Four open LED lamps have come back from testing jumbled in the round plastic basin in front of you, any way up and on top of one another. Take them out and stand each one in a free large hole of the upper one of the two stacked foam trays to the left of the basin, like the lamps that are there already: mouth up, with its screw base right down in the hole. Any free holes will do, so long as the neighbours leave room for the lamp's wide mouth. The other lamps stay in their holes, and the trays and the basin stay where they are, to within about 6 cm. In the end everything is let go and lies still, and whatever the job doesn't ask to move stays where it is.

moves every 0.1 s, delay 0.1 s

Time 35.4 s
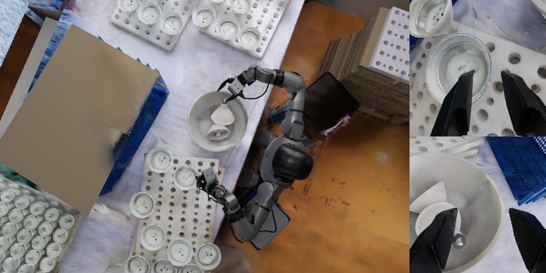C585 R517815315433556451429474566053e592796324 L492828228448572546585535540029e539790173

R499518493516483495500
R498516493516483495500
R501514496516483495500
R503515498516484494500
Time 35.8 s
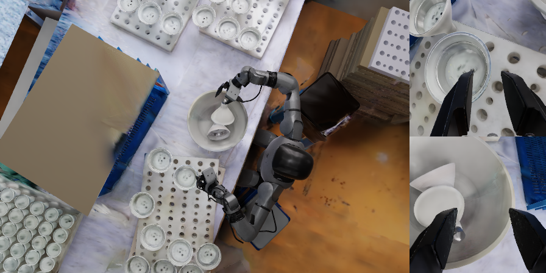C585 R517821312448569450416468544053e586798324 L492828228449573546585535540029e539790173

R506514502516484493500
R507513503516484493500
R509513505516484493500
R510512506516485492500
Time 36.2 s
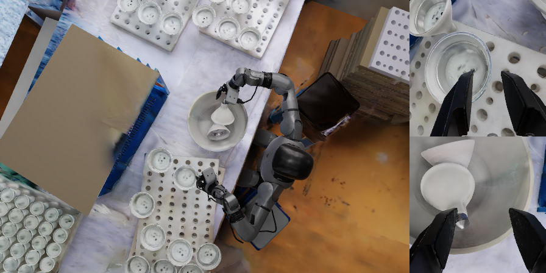C585 R520827313464582455407471521053e582798323 L492828228448572546585535541029e539790173

R509511506516486493500
R507508505514487494500e494490499
R506507504511489495500e495489499
R504504502506493497500
